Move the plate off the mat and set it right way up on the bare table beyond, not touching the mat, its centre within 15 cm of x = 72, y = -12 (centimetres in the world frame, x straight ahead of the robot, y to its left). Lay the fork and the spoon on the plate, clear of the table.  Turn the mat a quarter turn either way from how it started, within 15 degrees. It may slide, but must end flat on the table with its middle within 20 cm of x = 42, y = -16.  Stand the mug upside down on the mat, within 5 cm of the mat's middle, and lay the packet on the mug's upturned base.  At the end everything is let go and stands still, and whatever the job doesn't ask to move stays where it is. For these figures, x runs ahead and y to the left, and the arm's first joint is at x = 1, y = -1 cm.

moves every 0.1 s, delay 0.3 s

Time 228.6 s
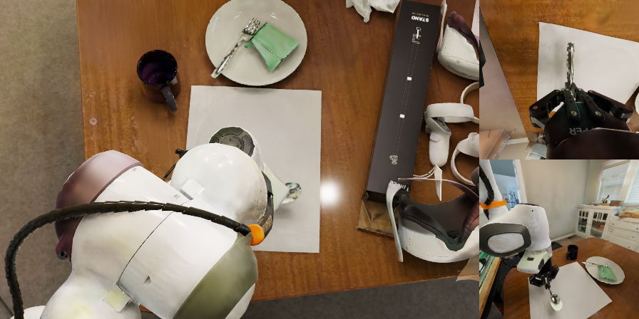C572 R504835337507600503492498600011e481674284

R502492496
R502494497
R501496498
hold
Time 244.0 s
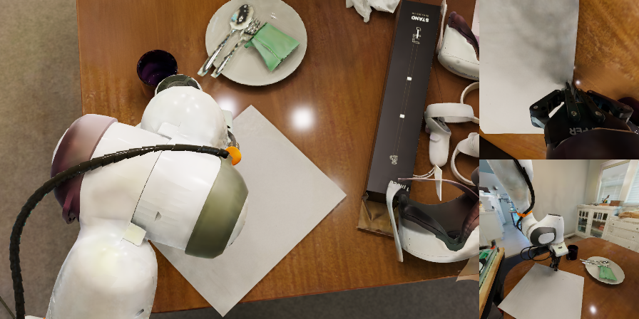C572 R476847361499600498431501572009e477686302

R534497521500535500492
R534499518500533500492e499507507
R534500516500532500492e499507507
R527501513500526500492
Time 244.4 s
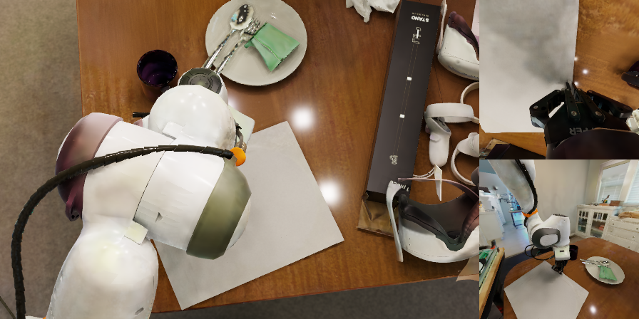C572 R486846365500600500461500592009e478687302

R521501512500521500492
R511500511500514500492
R505498510500508500492
R501498509500505500527
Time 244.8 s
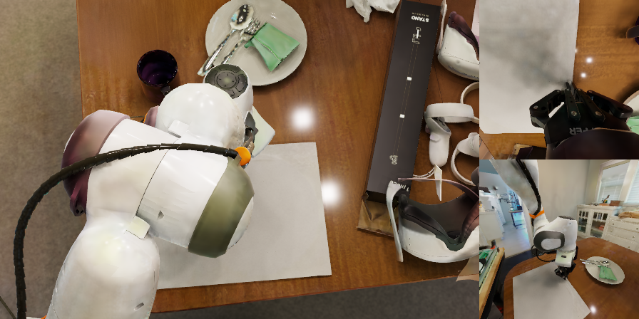C572 R496847367500600500493500600009e479689304

R500498508500503500527
R500498508500502500525
R500498508500502500516
R500498507499501500508
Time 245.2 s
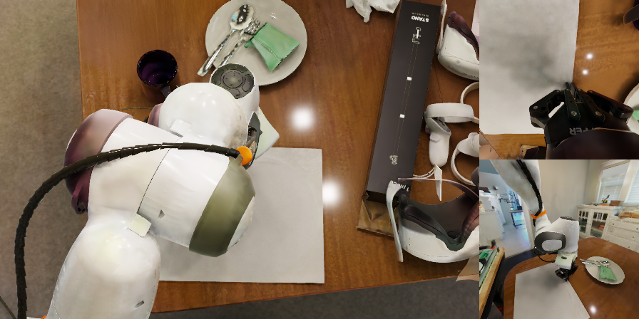C572 R499847367500600500503500600010e479689304

R501498505
R501498503
R501499501
hold
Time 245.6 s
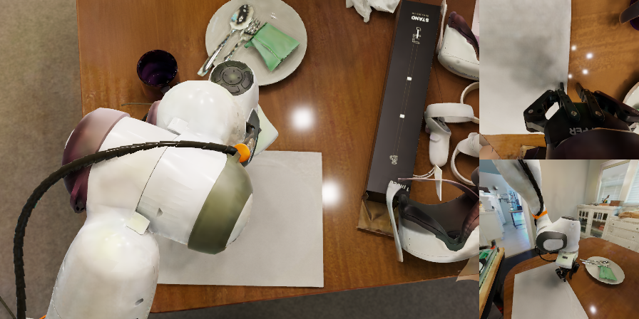C572 R499848368500600500504500600035e479690305

hold
hold
hold
hold
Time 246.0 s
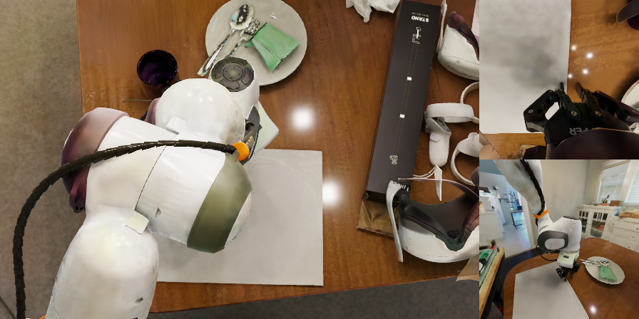C572 R499847369500600499504501600035e478690305

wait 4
R500484500
R500469500
R493450502500500498500
R485435503501500495500
R465429505500499489540
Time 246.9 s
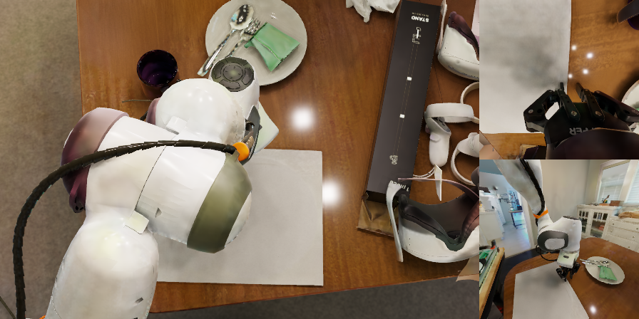C572 R499847369500600499504501600035e478689304

R447429505500499482540
R432439509499498476540
R423449512500498473540
R422465518500498472532
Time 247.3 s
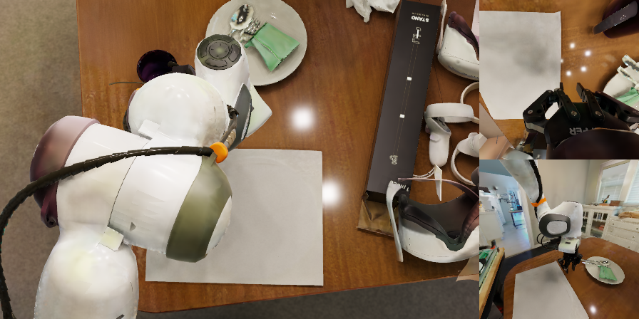C572 R496832374506600499504500600042e470681300

R425477523501499471523
R434488532502499472515
R440495540502498472506
R457508551502498474500e449545540
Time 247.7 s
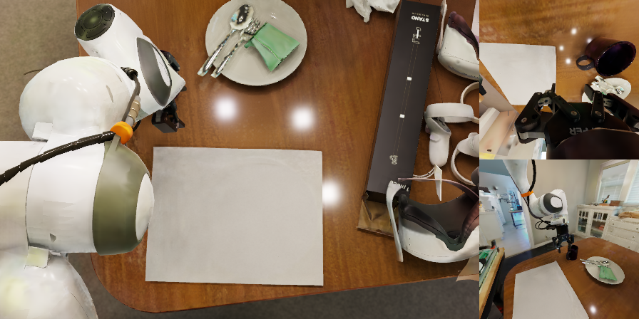C572 R474818378529596498502502600072e452674296

R470518558501498476500e451558547
R485524559501498480500
R495526556501498483500
R502521542501498488500
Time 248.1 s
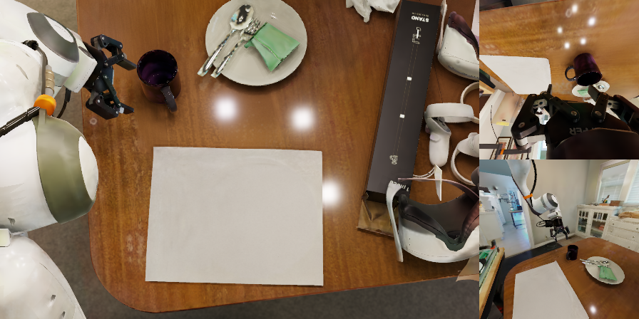C572 R452813385555584499501501600087e437678300

R505514528501498493500
R505507517501499496500
R504502511
R502500508
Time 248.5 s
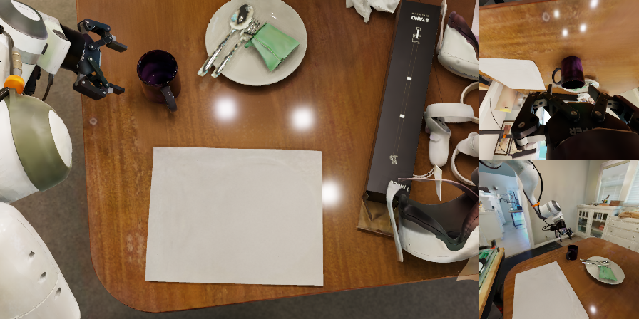C572 R446819399569573499500501600087e426692311

R501501506
R501502504
R501503502
R501502501
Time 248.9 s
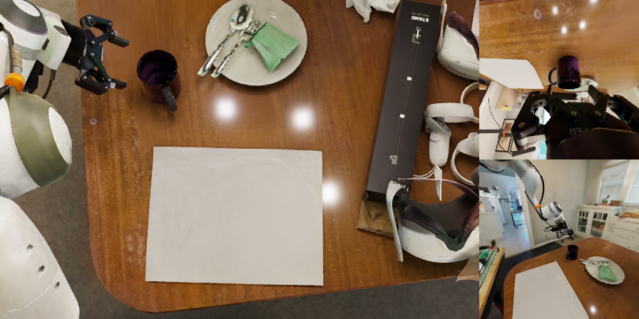C572 R447820402570571500500500600087e425695313

hold
hold
hold
hold
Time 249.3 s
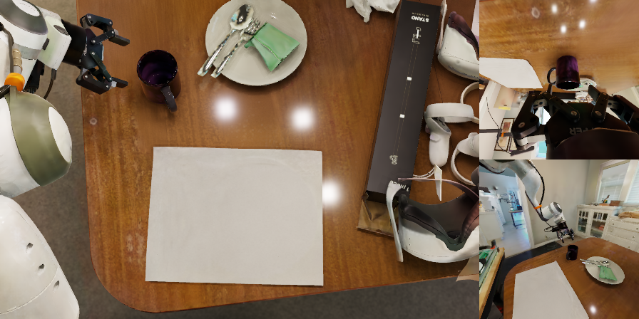C572 R448820402571571501499500600087e425696313

R508510501
R515520503499501500500
R522528503
R526533504
R524532506
R521529506501499503500
R515523506502499503500
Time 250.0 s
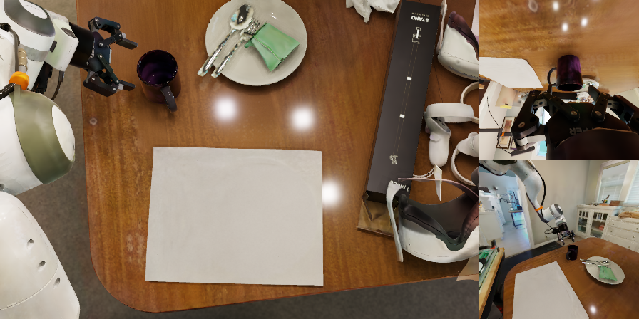C572 R451823402572569499500501600087e425698315

R512519505502499503500
R508515504502499503500
R506513504501499503500
R503510504501499503500
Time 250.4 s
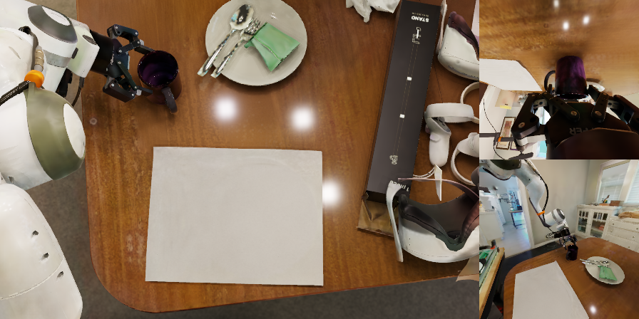C572 R459831402572569498501502600087e427703318

R502509504501499503500
R500507504501499503500
R500506504501499503500
R499505504501499503500
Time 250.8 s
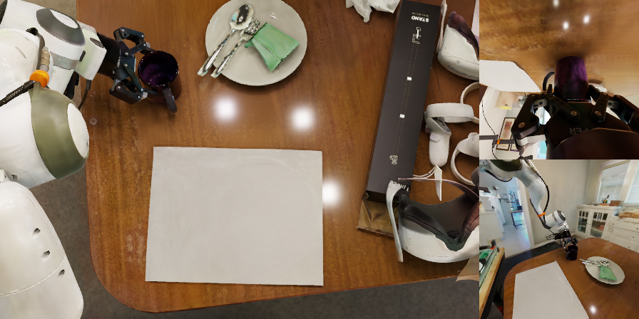C572 R461834402572569498501501600087e428705319

R499505504501499503500
R500505503
R500503502
R500502500500499501460
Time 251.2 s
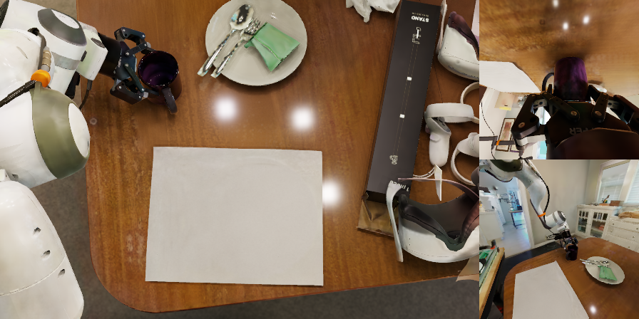C572 R461835403572570498501501600087e428705319

R499500500500499500460
R499500499500499500460
R499500499500499500460
R499500499500499500460
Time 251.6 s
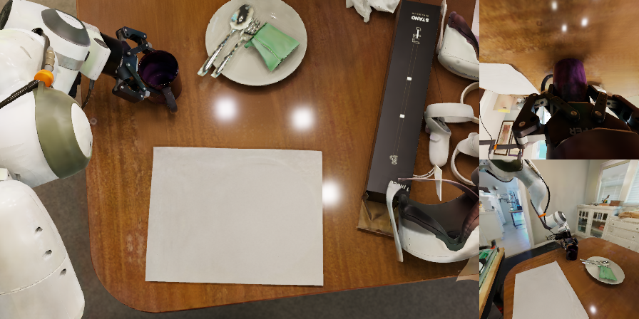C572 R462836404571571499501500600084e429705320

R499500499500499500460
hold
hold
hold
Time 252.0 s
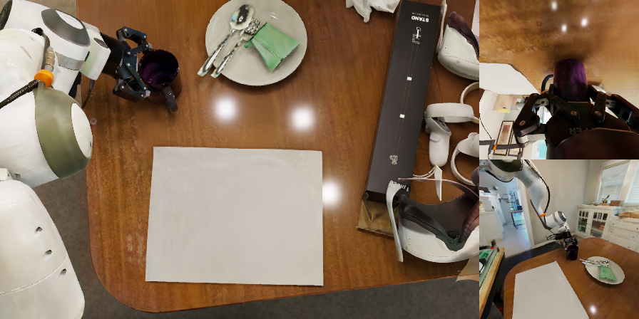C572 R462836404571571499501500600082e429705320

hold
R499488498
R499477498
R499469498
R501460498
R502464497
R502471495
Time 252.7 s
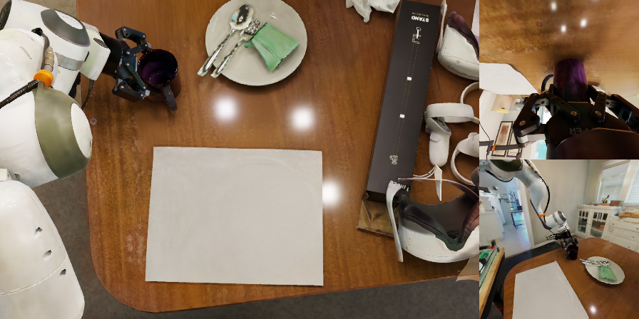C572 R461835404570571500500500600082e429704319

R503479493
R503484493498502498490
R503487494498502498490
R502490496
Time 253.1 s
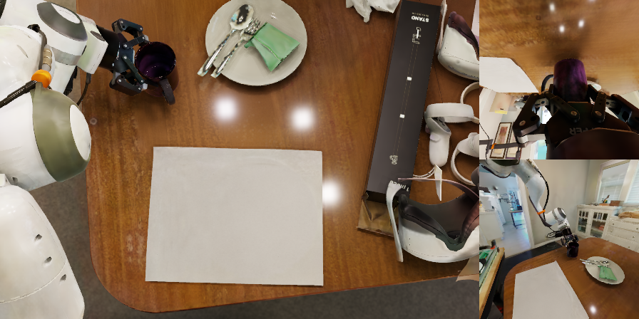C572 R461829405569572502499498600082e429700317

R500494497
R499497498
R499500499
hold
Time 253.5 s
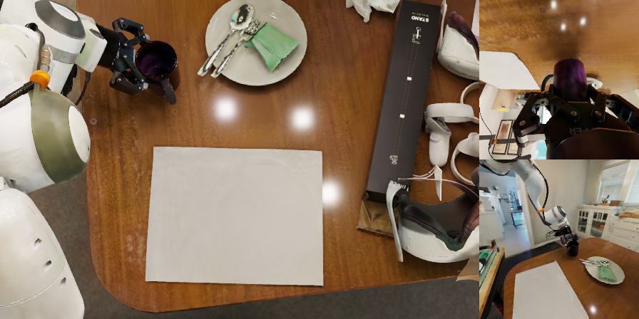C572 R462826404571571501500500600082e430698316

hold
hold
R501501501
R501501502
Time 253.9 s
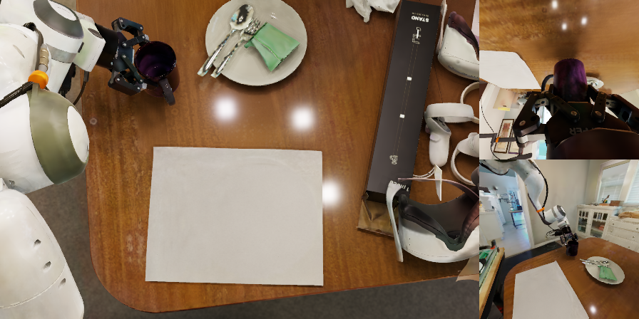C572 R461825403571571500500500600082e429698316

R501501502
R501501502
R501501502
R501501502
R500501502
R500501502
R500501502
R500501502
R500501502
R500501502
R500501501
R508502491501502507490
R515502481502505515490
R527501464504508527490
R536497448505510537490
R541492435507512543490
R540487427508513545490
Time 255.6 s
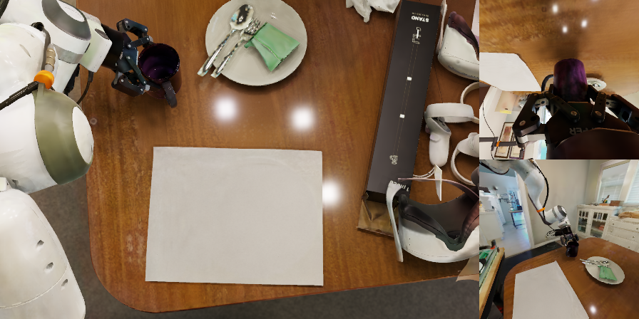C572 R464827402566575497504500600082e433696315

R536485424510513546490
R530485426512513543490
R517486444511509530490
R517488449511508526490
